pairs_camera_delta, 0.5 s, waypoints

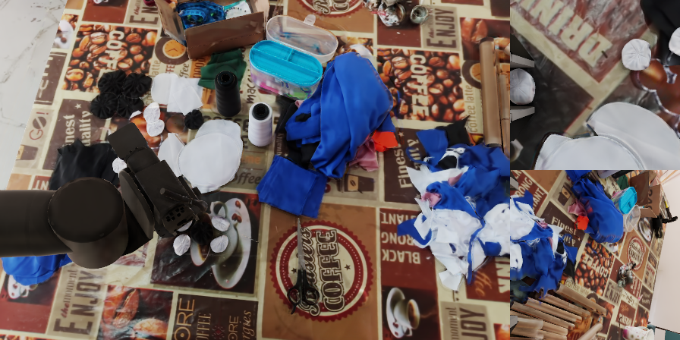R 437 73 501, -32 -47 82, 92 -36 15, 107. L -129 89 714, 0 34 94, 81 -55 20, 40. Camera 711, 0 -35 -94

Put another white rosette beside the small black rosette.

L: position x=-45 y=-44 z=-18 rotation rx=-0.2 ry=+2.8 rz=+7.7 grip=-1
